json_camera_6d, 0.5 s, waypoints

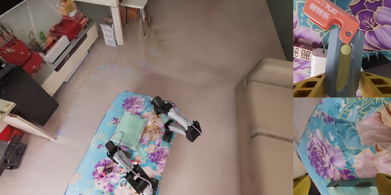R 70 84 1294, -30 0 95, 44 89 14, 73. L -205 470 1138, -3 50 87, 66 -64 39, 36. Camera 1269, 0 -54 -84
{"right": {"position": [0.070, 0.084, 1.294], "rotation": [0.848, -0.458, 0.268, 0.437, 0.889, 0.137], "gripper": 0.073}, "left": {"position": [-0.205, 0.470, 1.138], "rotation": [-0.749, -0.586, 0.311, 0.662, -0.639, 0.392], "gripper": 0.036}}

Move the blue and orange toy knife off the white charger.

{"right": {"position": [0.070, 0.084, 1.294], "rotation": [0.850, -0.457, 0.263, 0.436, 0.890, 0.135], "gripper": 0.074}, "left": {"position": [-0.258, 0.458, 1.153], "rotation": [-0.573, -0.818, 0.053, 0.783, -0.528, 0.328], "gripper": 0.031}}
